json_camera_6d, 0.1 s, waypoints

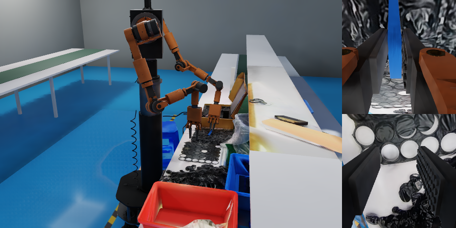R 139 139 1841, -1 94 34, 92 14 -37, 34. L 295 118 2184, -19 97 -13, 92 13 -36, 12. Base. Camera 909, 0 -94 -34
{"right": {"position": [0.139, 0.139, 1.841], "rotation": [0.395, -0.309, 0.865, 0.919, 0.138, -0.370], "gripper": 0.034}, "left": {"position": [0.295, 0.118, 2.184], "rotation": [0.338, 0.187, 0.922, 0.922, 0.132, -0.365], "gripper": 0.012}, "base": [0.000, 0.000, 0.000]}

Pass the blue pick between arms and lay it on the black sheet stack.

{"right": {"position": [0.138, 0.140, 1.841], "rotation": [0.396, -0.308, 0.865, 0.918, 0.138, -0.371], "gripper": 0.035}, "left": {"position": [0.297, 0.116, 2.184], "rotation": [0.336, 0.194, 0.922, 0.921, 0.138, -0.364], "gripper": 0.005}, "base": [0.000, 0.000, 0.001]}
